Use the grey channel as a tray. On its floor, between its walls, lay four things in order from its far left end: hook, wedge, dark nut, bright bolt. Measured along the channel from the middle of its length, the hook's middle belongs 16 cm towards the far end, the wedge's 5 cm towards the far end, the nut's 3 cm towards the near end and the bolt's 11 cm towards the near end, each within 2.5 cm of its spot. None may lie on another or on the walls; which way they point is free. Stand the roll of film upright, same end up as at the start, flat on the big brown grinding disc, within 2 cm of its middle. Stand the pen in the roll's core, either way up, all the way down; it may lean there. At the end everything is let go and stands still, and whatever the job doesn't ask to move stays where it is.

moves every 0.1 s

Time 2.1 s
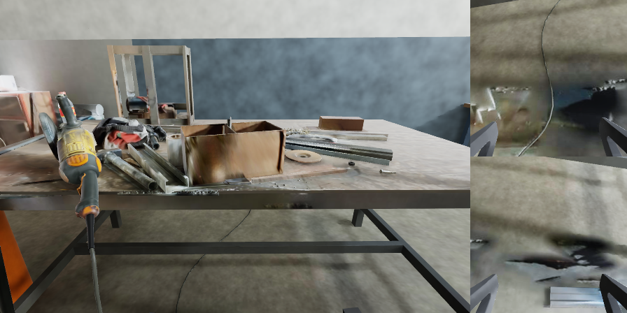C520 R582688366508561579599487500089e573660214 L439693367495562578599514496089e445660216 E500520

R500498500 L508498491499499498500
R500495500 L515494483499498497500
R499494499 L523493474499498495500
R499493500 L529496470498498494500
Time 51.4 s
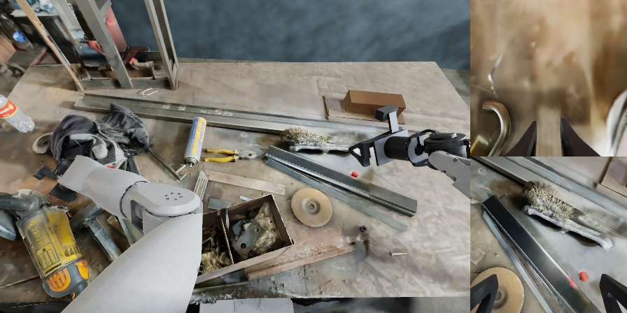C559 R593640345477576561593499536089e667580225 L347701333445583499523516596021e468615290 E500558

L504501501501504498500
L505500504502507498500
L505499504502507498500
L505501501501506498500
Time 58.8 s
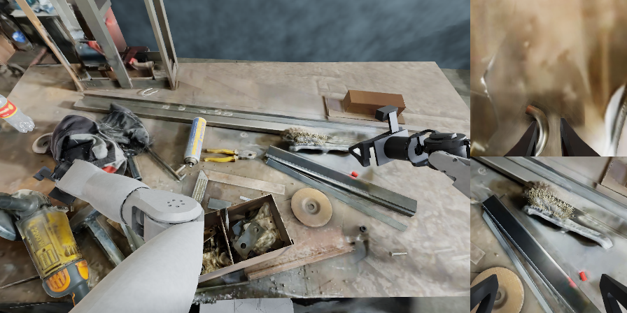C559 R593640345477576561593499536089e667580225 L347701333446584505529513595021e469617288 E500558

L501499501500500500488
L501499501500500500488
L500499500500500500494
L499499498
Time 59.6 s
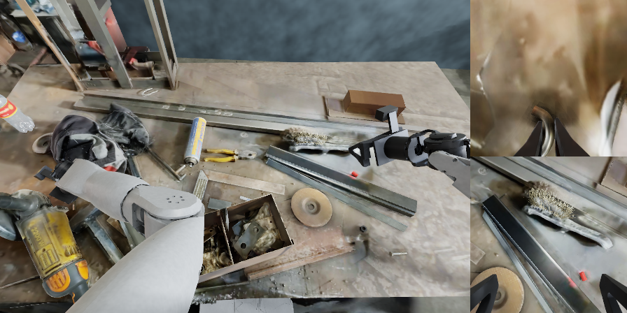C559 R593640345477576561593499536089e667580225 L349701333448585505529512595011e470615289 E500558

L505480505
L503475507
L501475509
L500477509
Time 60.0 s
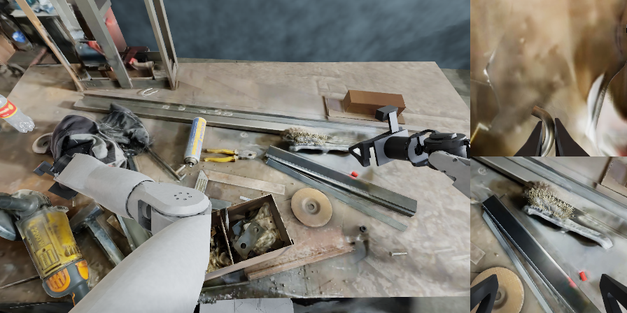C559 R593640345477576561593499536089e667580225 L351695335448585505530512595011e473613290 E500558

L499486504
L498493501e501492506
L497495500e499493505
L497494502
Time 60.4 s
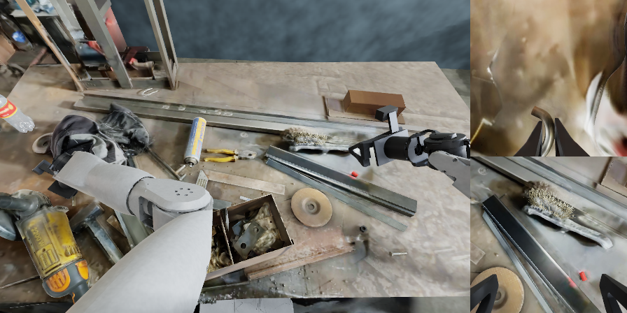C559 R593640345477576561593499536089e667580225 L352694335448586504529513595011e474612292 E500558

L496493503
L496494503
L497495501
L498497500
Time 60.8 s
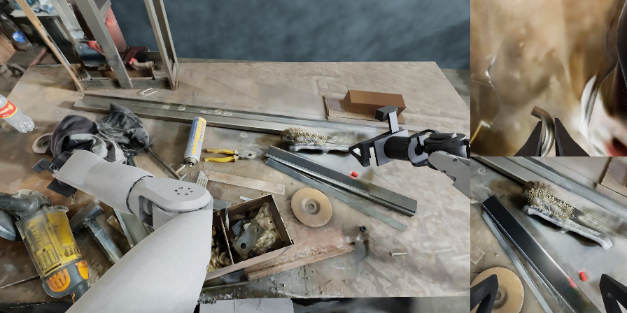C559 R593640345477576561593499536089e667580225 L351693336448585505529513595011e474611292 E500558

L498498499
L498498499
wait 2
Le500510491
Le499521481
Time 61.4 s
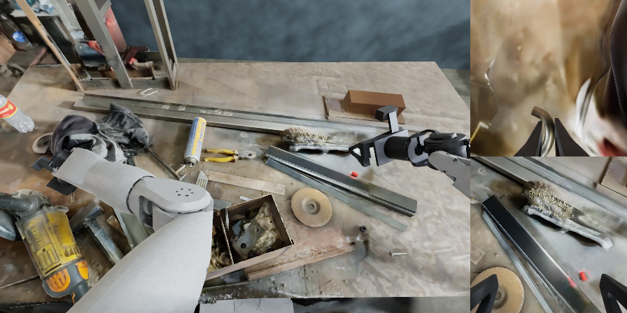C559 R593640345477576561593499536089e667580225 L351691339447584507530511595011e474613291 E500558

L500501498e497528474
L499507489e494530471
L499505491e492531468
Le490531467
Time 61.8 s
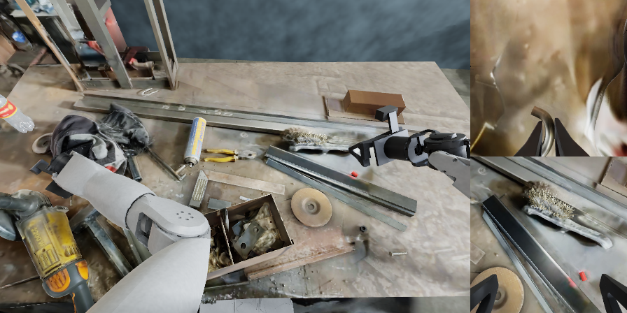C559 R593640345477576561593499536089e667580225 L350693335447585504528513595011e472623282 E500558

L504498504e489530466
L505499504e486529465
L505503500e483529462
L505504498e480529460
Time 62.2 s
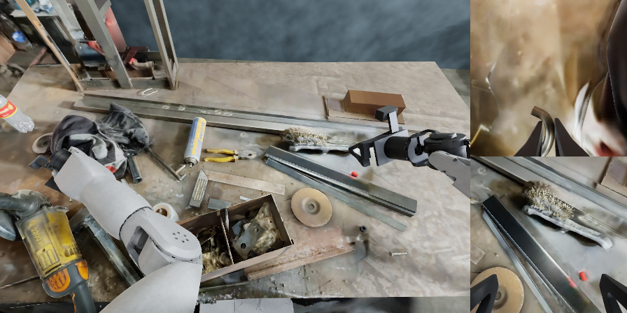C559 R593640345477576561593499536089e667580225 L350691337446584506529512595011e467630273 E500558

L505505498e477528459
L506503501e474526459
L506501503
L505502501
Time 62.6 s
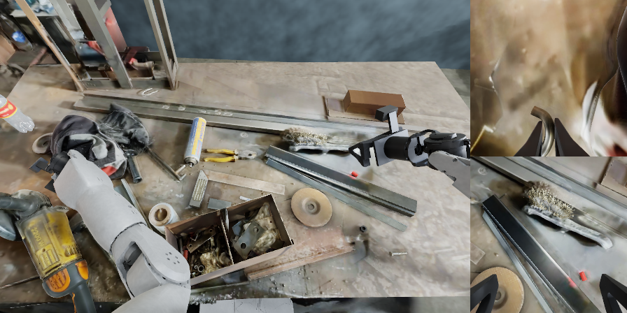C559 R593640345477576561593499536089e667580225 L350692335446584505529513595011e462636265 E500558

L506501502e489508484
L507500505e490508485
L503500502
L500502495
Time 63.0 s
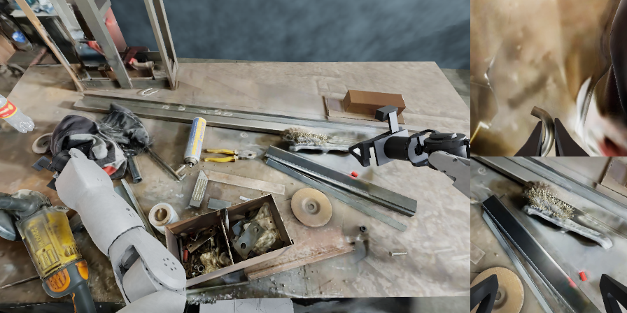C559 R593640345477576561593499536089e667580225 L351692336447585505530513595011e461638262 E500558

hold
L502498504
L502498503
L501498502
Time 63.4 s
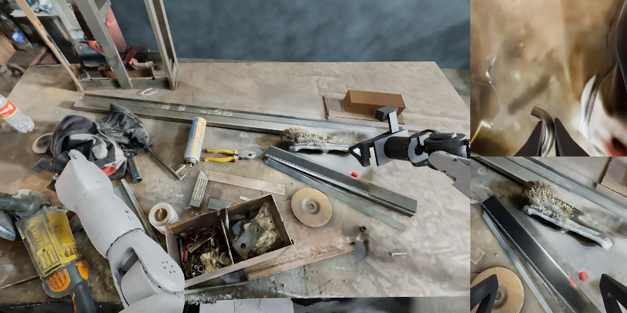C559 R593640345477576561593499536089e667580225 L351693336447585505530513595011e460638261 E500558

L501498501
hold
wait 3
L503492501502502500491
L506486501504505499491
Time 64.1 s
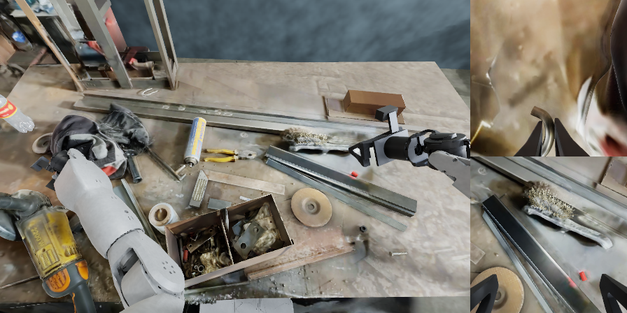C559 R593640345477576561593499536089e667580225 L351690337447585508531511594010e459639259 E500558

L510477501506509498491
L514475499506511498491
L517470496507514499491
L514461489509515500491e445520419
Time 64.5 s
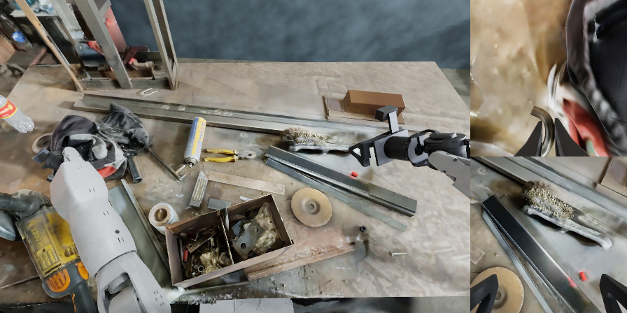C559 R593640345477576561593499536089e667580225 L359682340453585523543500590010e454645245 E500558

L522462487511515500491e464516426
L535466490512515500491e484512435
L539474492511513500491e497509448
L542490492510508499491e511507457
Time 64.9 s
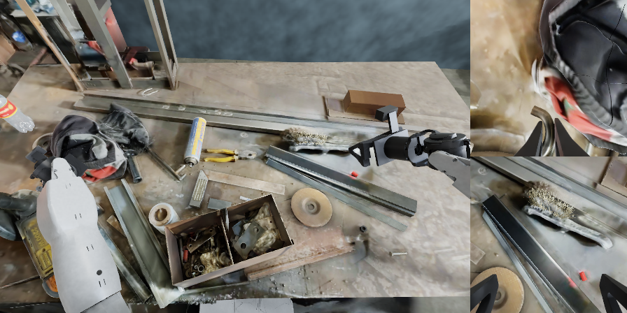C559 R593640345477576561593499536089e667580225 L369669338457580543557487581010e447649225 E500558

L537500489509503499491
L538505490509501499491
L539508492506499498491
L539510494503497496491
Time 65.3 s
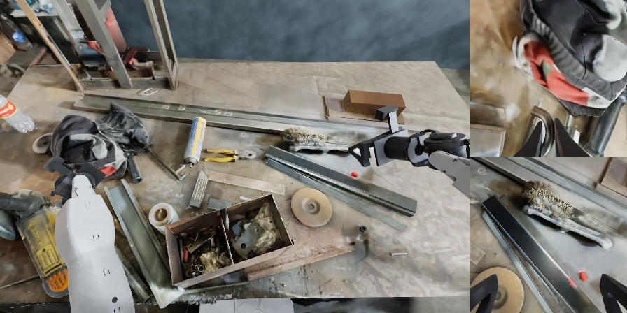C559 R593640345477576561593499536089e667580225 L383672334460576551557478579010e454651213 E500558

L535510496502497495491
L524504499502498497491e510499490
L515508498500497498491e503499493
L508513497498497498491
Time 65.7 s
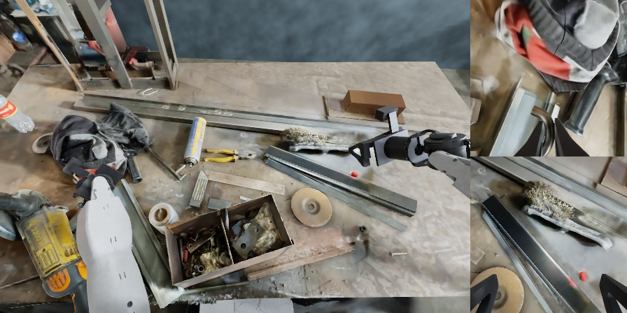C559 R593640345477576561593499536089e667580225 L394674335462577551554473580010e461651212 E500558

L505514497498496497491
L509513500498497497491
L509510501499498497491
L505507502e498499499
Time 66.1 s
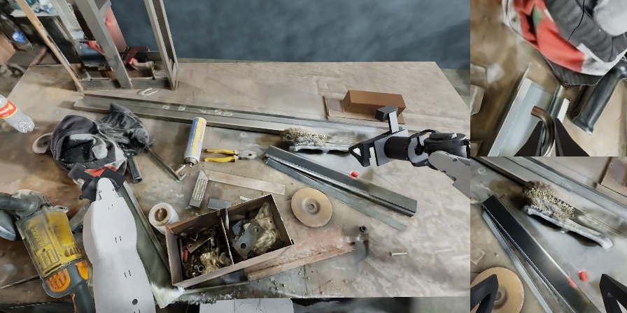C559 R593640345477576561593499536089e667580225 L395679334463580547550474583010e463651212 E500558

L501507501e494499496
L500507500
L498508498
L498509498
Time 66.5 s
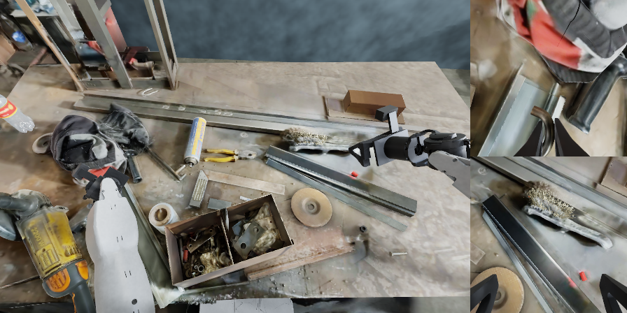C559 R593640345477576561593499536089e667580225 L397681335463580548550473583010e462651212 E500558

L498506499
L498503499
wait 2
L498499499
L498499499
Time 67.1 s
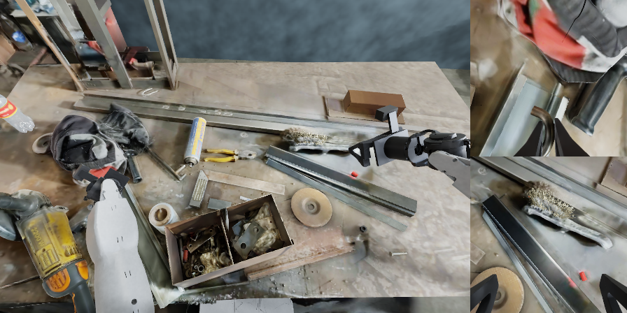C559 R593640345477576561593499536089e667580225 L396683335463580548549473583010e462651211 E500558

hold
hold
L498506499
L496513499499499500491
L496521497
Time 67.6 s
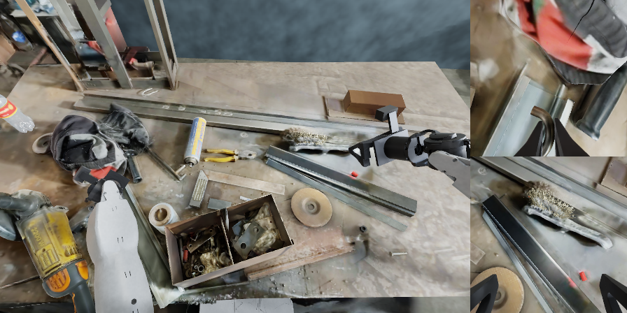C559 R593640345477576561593499536089e667580225 L395686335463580547549473583010e461651211 E500558

L498524498
L498520498
L499515498
L500510499
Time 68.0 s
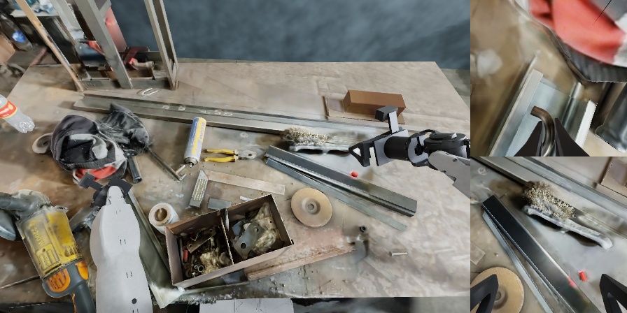C559 R593640345477576561593499536089e667580225 L394694334463580546548474584010e460651210 E500558

L500507501
L500505501
L500503500
L500500500499500500514
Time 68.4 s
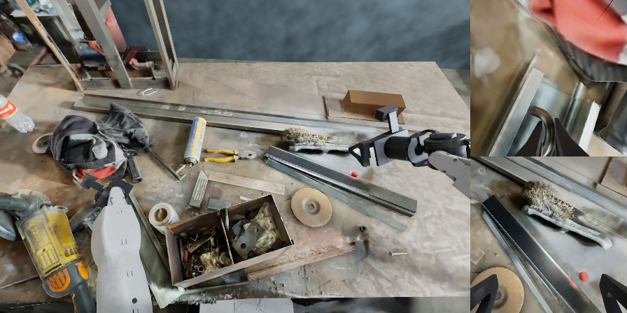C559 R593640345477576561593499536089e667580225 L394696334462580547548474584011e460651210 E500558

L500498501499500500506
L501499501
hold
L502490498
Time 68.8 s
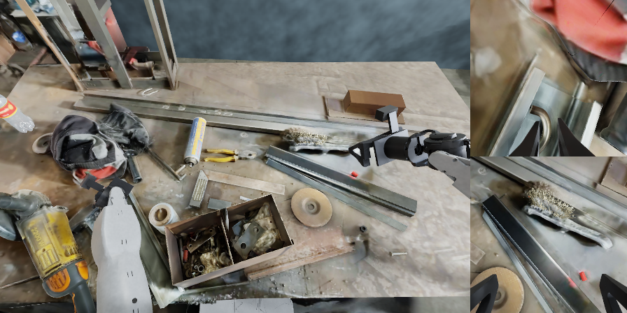C559 R593640345477576561593499536089e667580225 L394696333462580546548475584016e460651210 E500558

L502480497
L501469492502503497500
L499465486503506493500
L493474476503511491500
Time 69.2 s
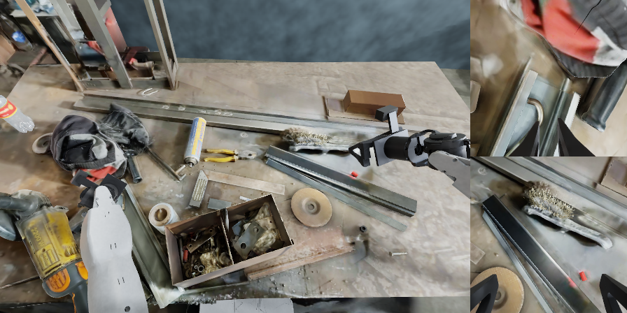C559 R593640345477576561593499536089e667580225 L395684331471581551552469579016e458651206 E500558

L491486469503514490500e463495460
L494494466503516492507e449490446
L493495462503518494507
L495497462499519494511
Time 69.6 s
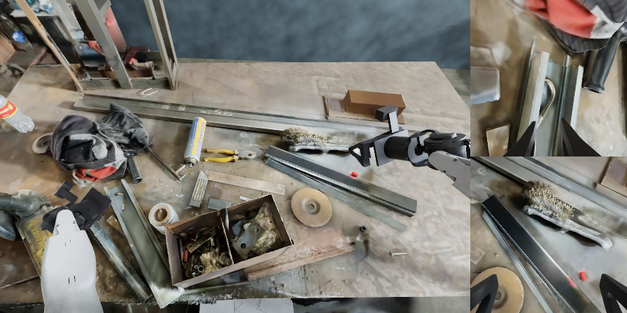C559 R593640345477576561593499536089e667580225 L394682319494581559564458564023e443648191 E500558

L496499464494517494507e431472455
L496500475488514496507e420467471
L498499482484513496505e411461485
L496500485479512496505e404456499
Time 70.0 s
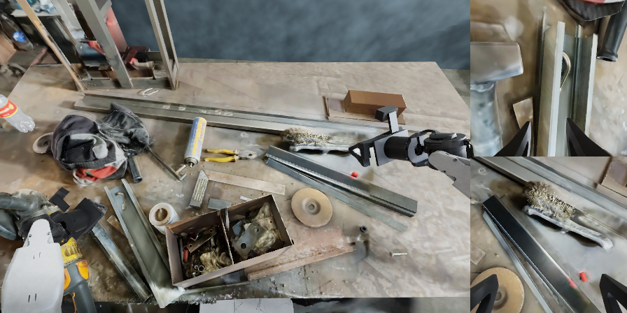C559 R594641346476576561593499537089e670581227 L395683310506586551569460560031e426641180 E500558

L494502485475511496500e403452511
L493503486472510496500e389437522
L493504486468510497500e367409535
L492508486467510497505e364396548
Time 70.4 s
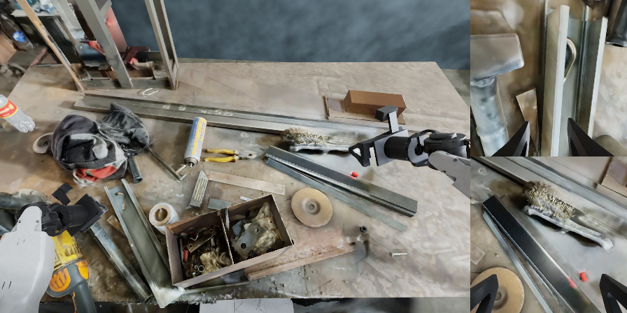C559 R594641346476576561593499537089e670581227 L396683310513592538572465560034e407632183 E500558

L491511484464510497505e363384562
L489514483467508498500e377389561
L486515482470506500500e391395559
L483515482473504501500e403401556
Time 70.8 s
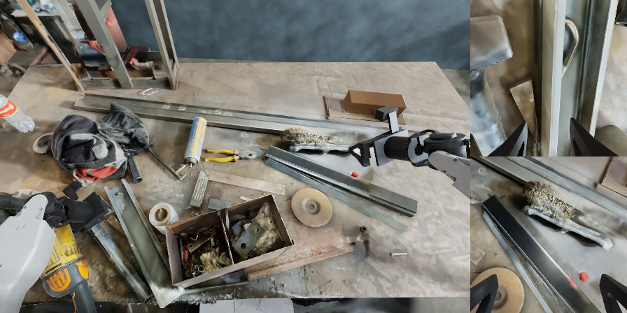C559 R594641346476576561593499537089e670581227 L399686309518595525575470559037e391621188 E500558

L480514483476503502500e415407553
L478515483479501503500e427415549
L477513484483500503500e438423544
L477509487486499503500e452436535
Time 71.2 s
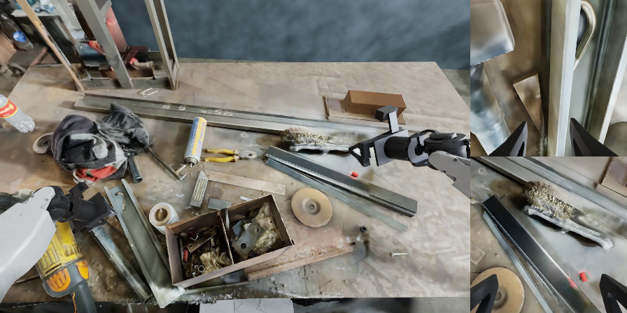C559 R594641346476576561593499537089e670581227 L399690307520597513577477560037e378608196 E500558

L477504490490499504500e464449527
L479500494494499503500e476464519
L484496500497499503500e487479510
L493495503
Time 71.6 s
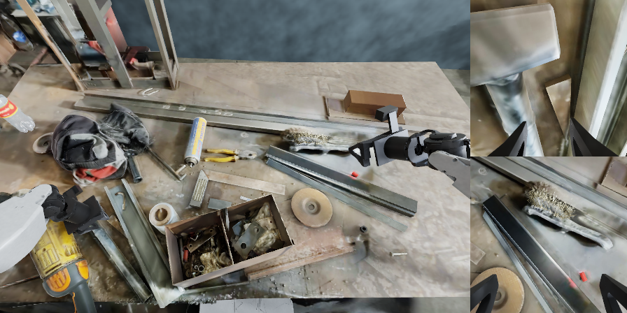C559 R594641346476576561593499537089e670581227 L393691304515599505577485562037e370597202 E500558

L501496503
L503498501
L502498501
L502498501
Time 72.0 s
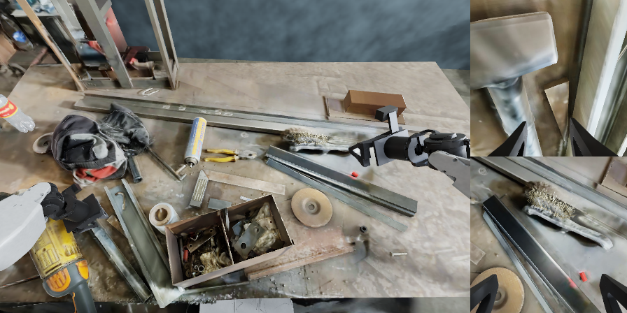C559 R594641346476576561593499537089e670581227 L393691305515599505577485562037e370597203 E500558

L502499500
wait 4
L505504501501501499500
L509509503
L510517503e502503509
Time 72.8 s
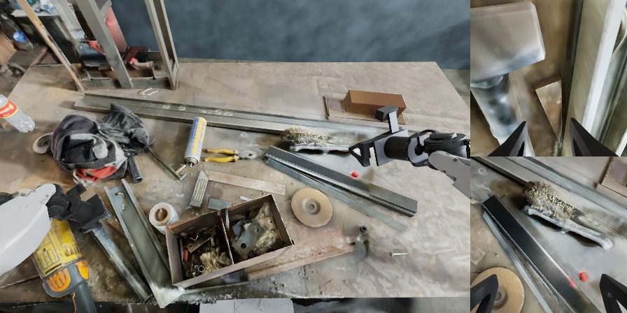C559 R594641346476576561593499537089e670581227 L397694305518598506577482562037e371599203 E500558

L509521504e502504511
L500515506
L497507510
L498507506
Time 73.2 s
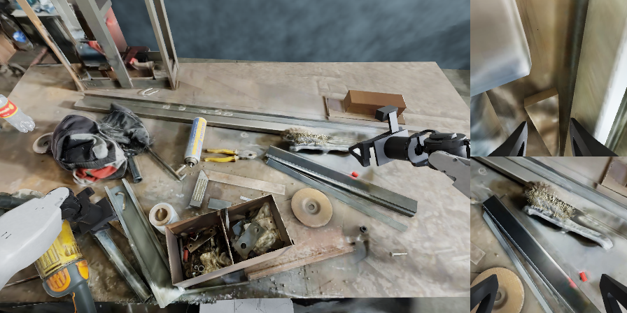C559 R594641346476576561593499537089e670581227 L398700306517598506577483561037e373601206 E500558

L500507502e499497505
L500506500e496493505
L498503502
L498501503
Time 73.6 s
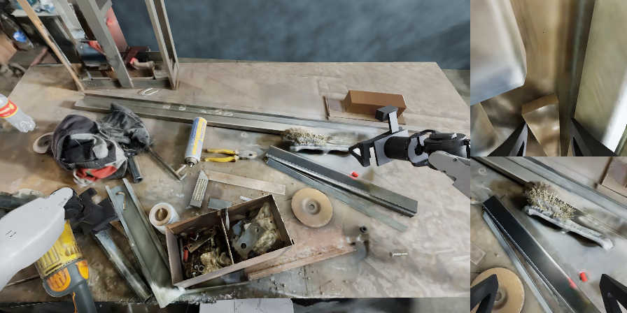C559 R594641346476576561593499537089e670581227 L399702306517598506578483561037e372601208 E500558

L498503501
L498503500501499500486
L498503500501499500486e498495502
L499503500501499500469e497495503
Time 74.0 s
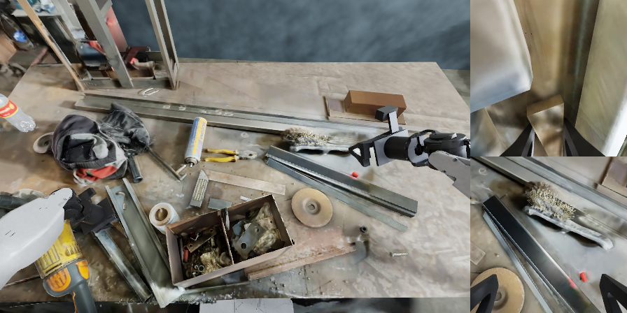C559 R594641346476576561593499537089e670581227 L398702307517598507577483561024e372600208 E500558

L500503500501500500476
L497492498500500500478
L496483496499500500478
L500468497499503502478
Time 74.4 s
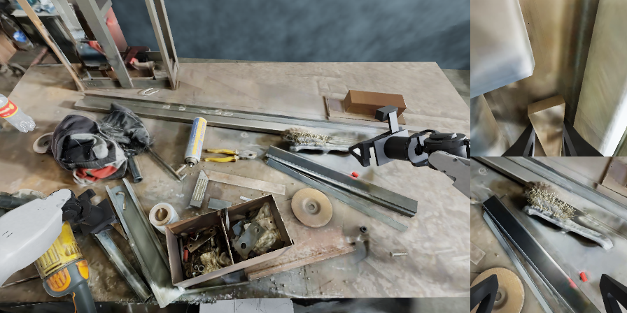C559 R594641346476576561593499537089e670581227 L399700304517598505577483561023e370597208 E500558

L504453504501507504490
L519449511504507504490
L530452513505505505490
L532473507505501504490
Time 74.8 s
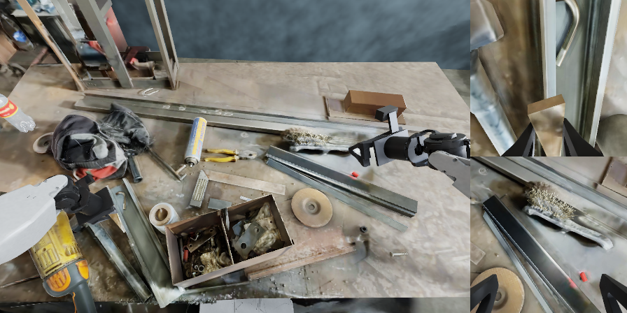C559 R594641346476576561593499537089e670581227 L406683309511599509582486556023e366589209 E500558

L529490503505498502490e500499503
L520499501504497503490e501501503
L514498502503498503490
L510494506503498502490
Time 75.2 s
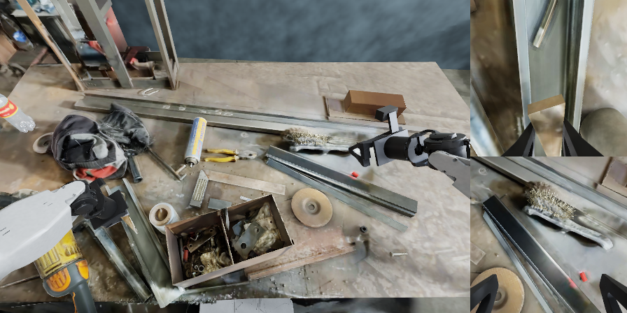C559 R594641346476576561593499537089e670581227 L414684307507599513580487558023e367591209 E500558

L505496507
L501502504
L500504502e499496505
L500504502e498495505
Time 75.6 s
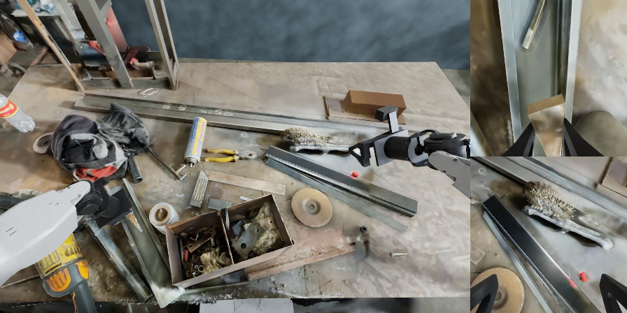C559 R594641346476576561593499537089e670581227 L416686308507599514580486559023e368593210 E500558

L499503503
L496499506
L497498505
L500498502
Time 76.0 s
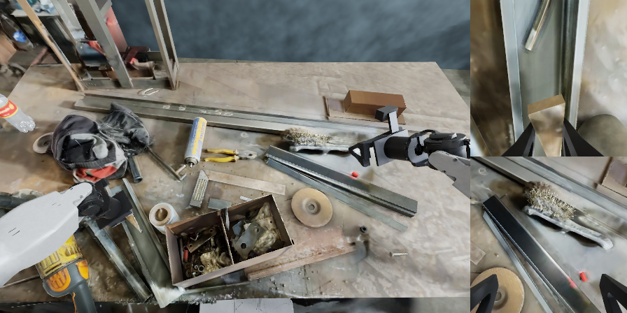C559 R594641346476576561593499537089e670581227 L415687308506599514580487559023e368593211 E500558

L500497502
L500497502
L499497502
L499497502
L499498501
